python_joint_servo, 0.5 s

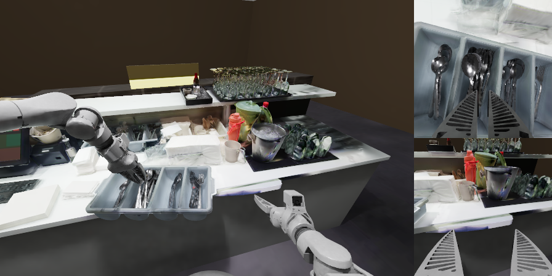R joints -105 0 2 -135 1 -35 1, 363 -241 104, 90 0 -43, 0 -100 0, 119. L joints -24 70 107 -88 -140 51 33, 425 313 146, 27 -21 -94, 13 -96 25, 21. Base. Camera -116 23 662, 87 0 -50, 0 -100 0
right.servo_j([-1.836, -0.007, 0.027, -2.353, 0.015, -0.613, 0.013])
right.gripper.move(0.119)
left.servo_j([-0.422, 1.224, 1.870, -1.543, -2.442, 0.885, 0.582])
left.gripper.move(0.021)
base.move(0.000, 0.000, 0.000)

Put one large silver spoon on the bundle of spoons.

left.servo_j([-0.377, 1.244, 1.871, -1.488, -2.345, 0.887, 0.473])
left.gripper.move(0.022)
base.move(0.000, 0.000, 0.001)
